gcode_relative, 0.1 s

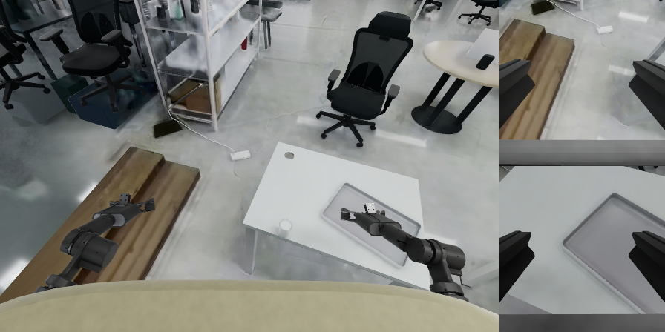R 591 -419 232, 73 -1 -68, 0 -100 1, 78. L 610 391 251, 76 -3 -65, -1 -100 3, 78. Base. Camera 116 0 1014, 66 -2 -75, 0 -100 2

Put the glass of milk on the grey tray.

M100 (base) 4.6 -0.9 0.3
